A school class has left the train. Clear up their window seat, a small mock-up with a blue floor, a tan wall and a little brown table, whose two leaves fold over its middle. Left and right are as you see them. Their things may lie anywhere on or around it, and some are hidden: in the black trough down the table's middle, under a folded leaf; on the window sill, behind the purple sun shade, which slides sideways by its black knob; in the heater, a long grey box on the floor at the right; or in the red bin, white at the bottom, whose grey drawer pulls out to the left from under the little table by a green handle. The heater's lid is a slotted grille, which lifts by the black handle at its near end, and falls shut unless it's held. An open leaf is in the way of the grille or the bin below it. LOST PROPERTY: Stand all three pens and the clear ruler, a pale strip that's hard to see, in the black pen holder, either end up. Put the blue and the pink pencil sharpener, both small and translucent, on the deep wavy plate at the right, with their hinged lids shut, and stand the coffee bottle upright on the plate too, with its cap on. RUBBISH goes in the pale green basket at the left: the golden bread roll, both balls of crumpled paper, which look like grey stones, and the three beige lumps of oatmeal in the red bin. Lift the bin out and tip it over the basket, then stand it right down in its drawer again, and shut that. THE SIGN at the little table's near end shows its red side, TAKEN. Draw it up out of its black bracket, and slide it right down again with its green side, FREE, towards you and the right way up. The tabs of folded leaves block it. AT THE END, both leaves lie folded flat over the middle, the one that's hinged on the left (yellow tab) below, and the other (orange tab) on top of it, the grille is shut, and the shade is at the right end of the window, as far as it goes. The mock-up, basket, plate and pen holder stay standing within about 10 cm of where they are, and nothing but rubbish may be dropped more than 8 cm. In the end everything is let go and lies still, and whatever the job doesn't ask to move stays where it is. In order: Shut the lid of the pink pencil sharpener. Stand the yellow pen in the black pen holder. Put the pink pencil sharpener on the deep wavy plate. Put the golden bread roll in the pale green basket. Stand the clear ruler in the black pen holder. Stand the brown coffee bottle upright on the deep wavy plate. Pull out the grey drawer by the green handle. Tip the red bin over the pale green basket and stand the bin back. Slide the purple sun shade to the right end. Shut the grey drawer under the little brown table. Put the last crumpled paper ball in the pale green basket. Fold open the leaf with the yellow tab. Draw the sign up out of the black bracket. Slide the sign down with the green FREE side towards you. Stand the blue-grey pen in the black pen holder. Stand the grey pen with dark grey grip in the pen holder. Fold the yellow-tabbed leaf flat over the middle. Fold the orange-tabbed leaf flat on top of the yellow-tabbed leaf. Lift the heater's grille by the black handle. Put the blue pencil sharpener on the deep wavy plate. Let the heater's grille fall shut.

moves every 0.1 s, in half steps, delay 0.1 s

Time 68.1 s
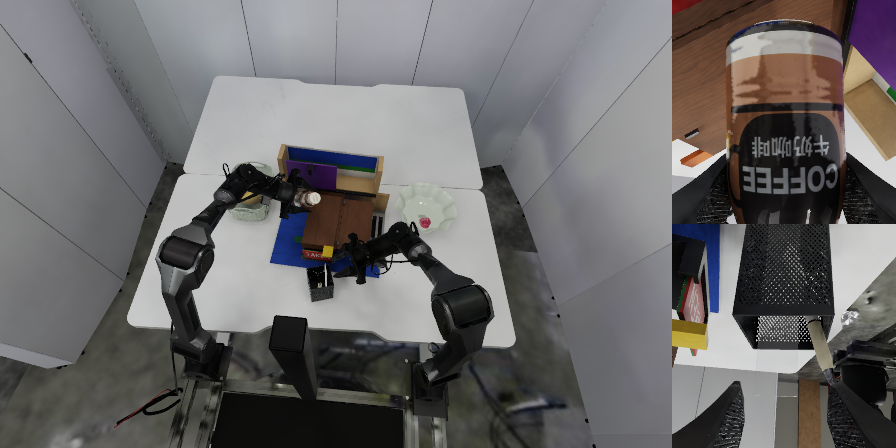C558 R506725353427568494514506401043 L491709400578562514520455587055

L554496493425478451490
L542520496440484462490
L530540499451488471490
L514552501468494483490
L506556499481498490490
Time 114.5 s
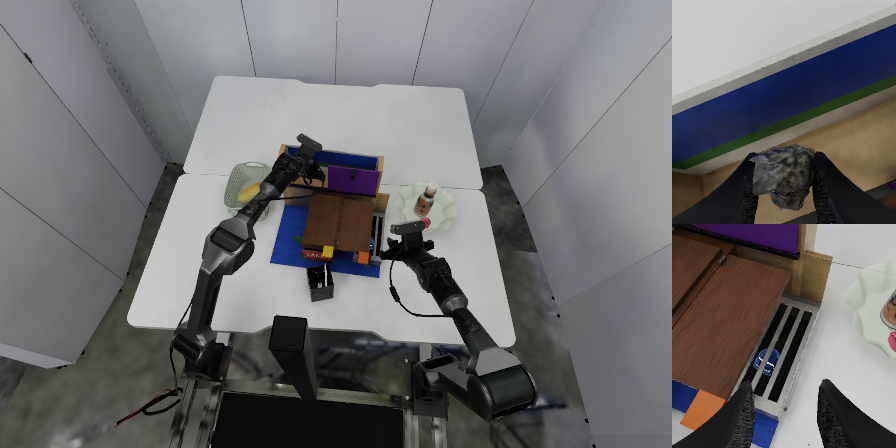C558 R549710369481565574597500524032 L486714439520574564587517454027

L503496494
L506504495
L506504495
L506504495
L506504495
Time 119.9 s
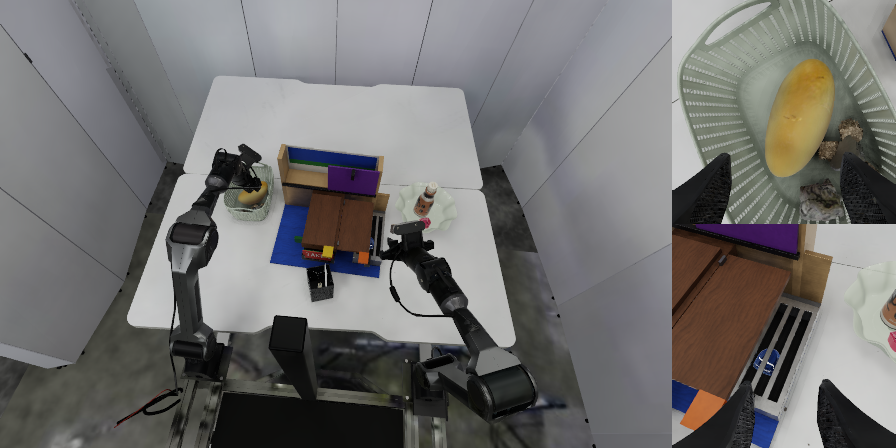C558 R549710369481565574597500524032 L432732433499590543582525449060

L574466414534554535500
L587474407536564539492
L591484407538568541492
L591500405536572537489
L591510403535576533493
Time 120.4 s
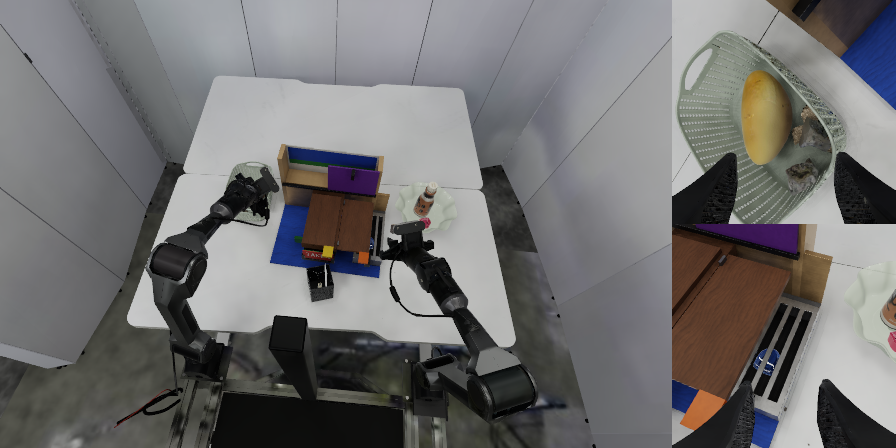C558 R549710369481565574597500524032 L446725415499579561549554431051

L589516401530582523490
L588520397526586516493
L588520395523590508489
L588520393520592504492
L586516393522592502494
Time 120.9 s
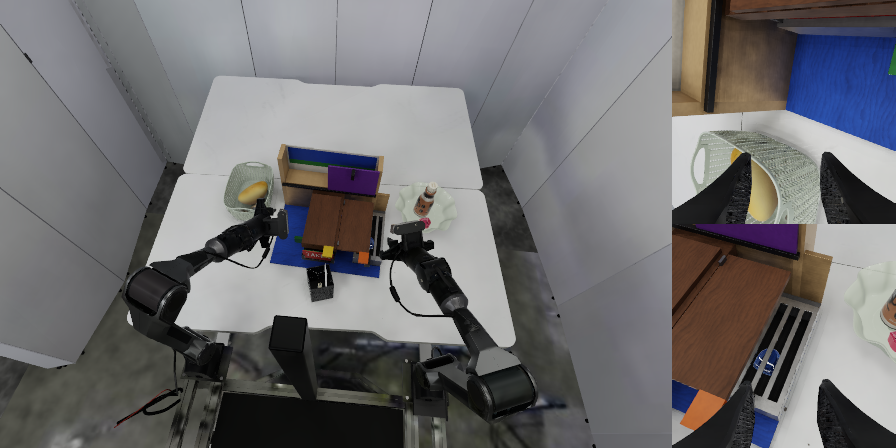C558 R549710369481565574597500524032 L461727395527566570501572431035

L584516393522592500500
L577512400522586500500
L571510405522584502500
L566510417518576502500
L561510426514570503500
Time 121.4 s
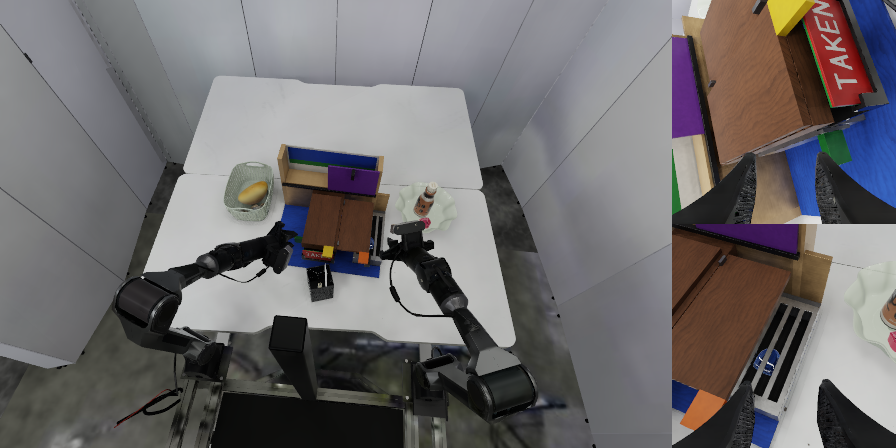C558 R549710369481565574597500524032 L477728377564556552465582455031

L558516438510562503500
L557520448508558503500
L553516463508550503500
L549514469506544501500
L538512474504534502500
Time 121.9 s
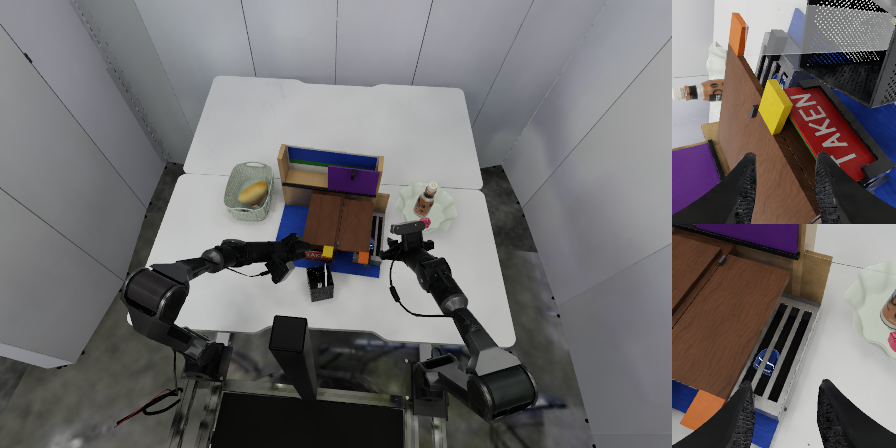C558 R549710369481565574597500524032 L487728368579553530451585480031

L530512477500526500500
L518512480498516500500
L512512483496510500500
L509512485496506500500
L507512485496506500500
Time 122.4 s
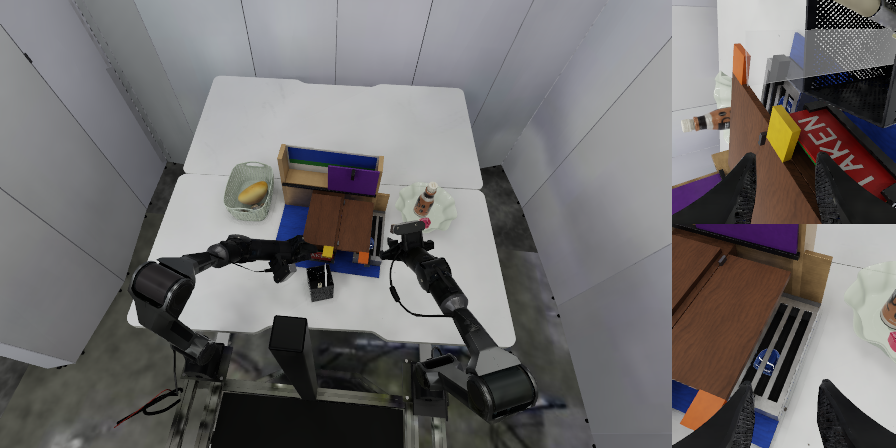C558 R549710369481565574597500524032 L491728367582552522449585488031

L507512487496506500500
L507512487496506500500
L507510487496504500500
L503506492
L501504494
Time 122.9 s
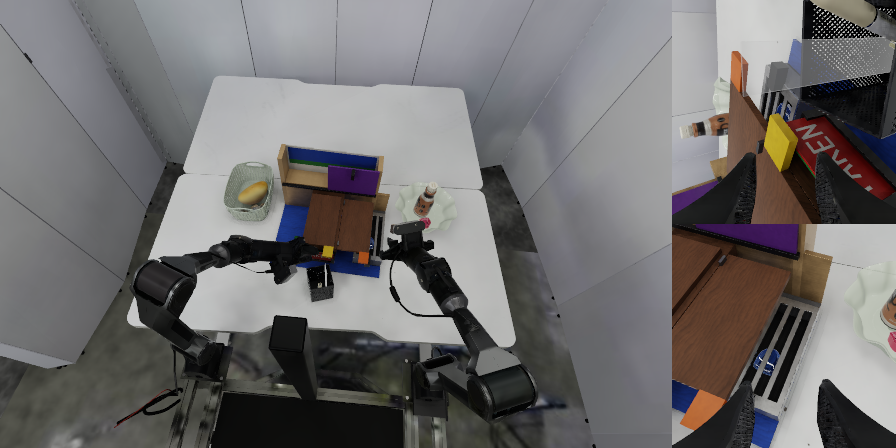C558 R549710369481565574597500524032 L492729365583553520449585488031

L500504498
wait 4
L506504499
L514508503
L527516505500500500495
L536520515500498498495
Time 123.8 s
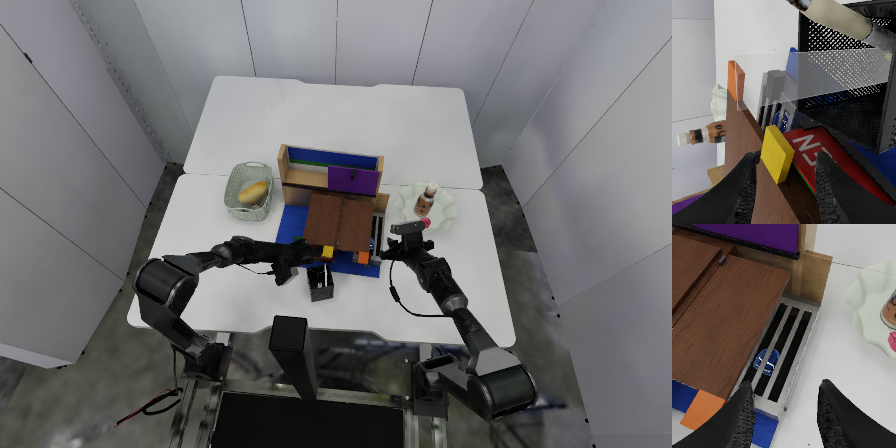C558 R549710369481565574597500524032 L493731364583553517448585488030

L536518521502496498495
L532516523
L524508520504496500500
L516504519
L506486516497480488500
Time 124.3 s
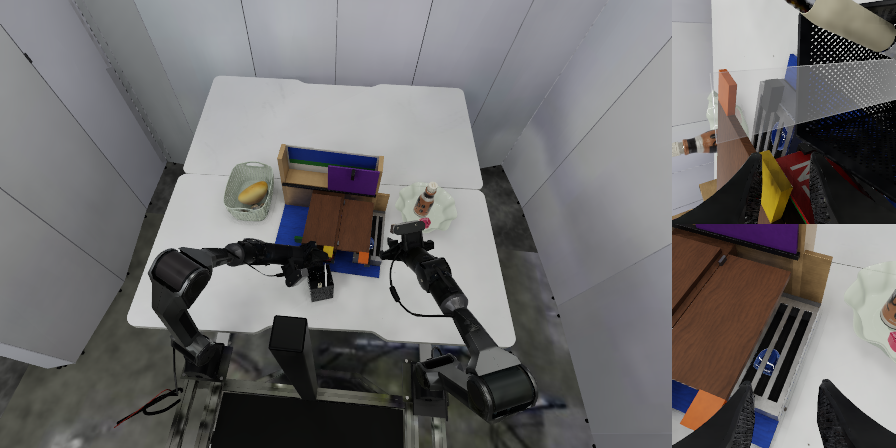C558 R549710369481565574597500524032 L500736365583553517449585488024

L500470516492466475500
L490458517480446458500
L485446515473432446500
L482440518464426441500
L478440520458424440500
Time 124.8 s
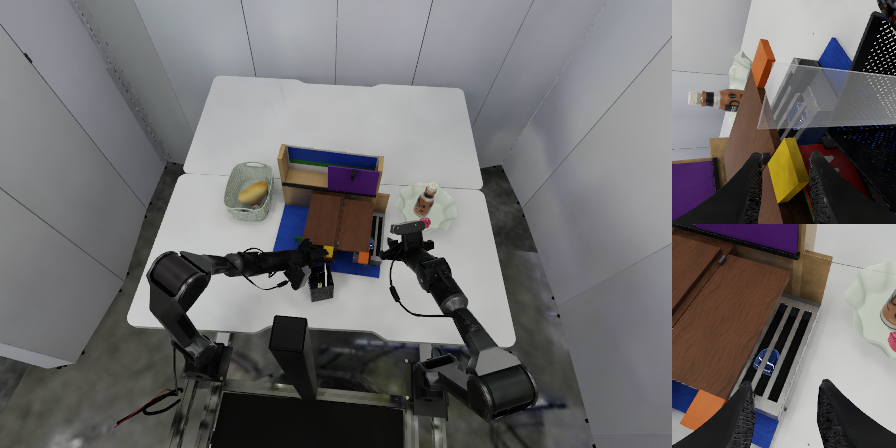C558 R549710369481565574597500524032 L499731366585539536474590465024

L474444521452426442500
L472448519446426443500
L468452519442428441500
L464458518442430439500
L455468514442430437495
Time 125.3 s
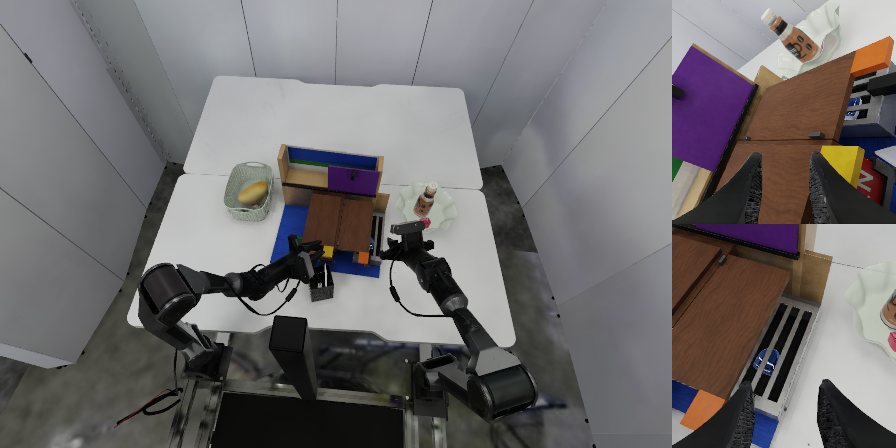C558 R549710369481565574597500524032 L496721369571525566531572438024

L451472513445430435495
L445474513445434431500
L439470514449438427500
L435468514446446421500
L433472513444454419500
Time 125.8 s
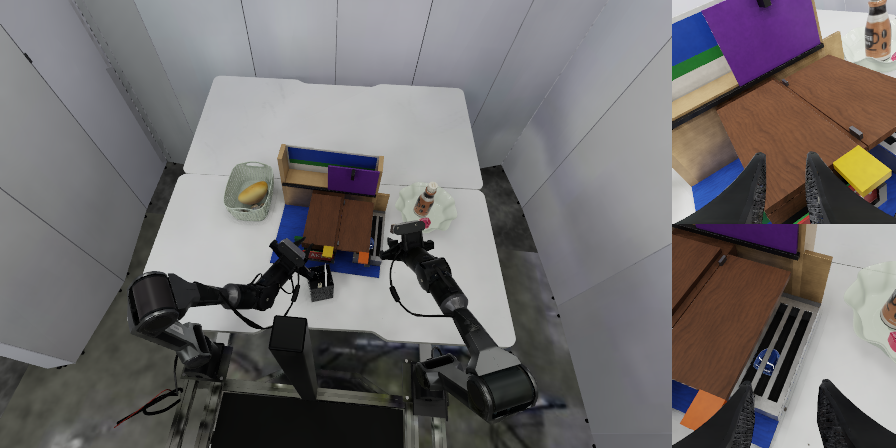C558 R549710369481565574597500524032 L486718371547529583581524446020

L429486513444462415495
L425500511446466415495
L421522510449468412495
L424534507451468412500
L432548507453468412500
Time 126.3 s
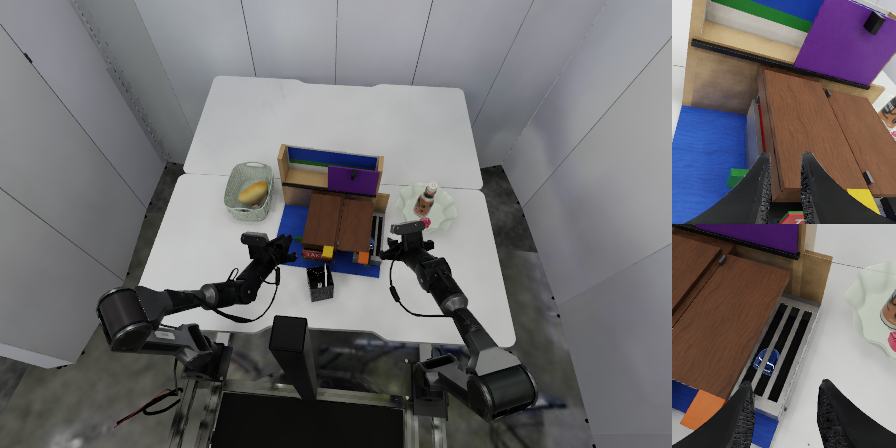C558 R549710369481565574597500524032 L471717373541534585587457475014

L442556506455468412500
L456562504459464412500
L466566505463458413500
L478562506468454419506
L483554508473452424506
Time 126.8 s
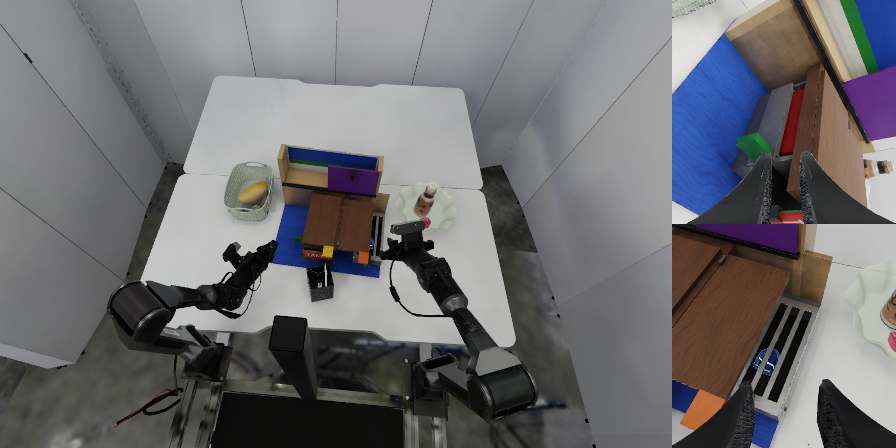C558 R549710369481565574597500524032 L461730374539536585547413514014

L491538507480462444500
L492526505488472459500
L486506483494484478505
L481492466497492490505
L478486456
